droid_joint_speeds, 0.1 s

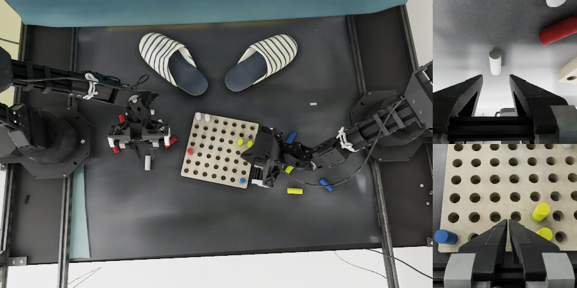R joints 23 14 45 71 -29 -41, -69 -58 36, 20 71 -67, 96 -27 0, 0. L joints 11 3 49 -38 52 -51, -55 212 42, -50 1 -86, -2 -100 0, 29. Camera -219 23 875, 22 -1 -98, -5 -100 0

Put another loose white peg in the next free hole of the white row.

[0.00, -0.02, -0.01, 0.04, 0.01, -0.05, 1.00, 0.00, 0.00, 0.00, 0.00, 0.00, 0.00, 0.55]
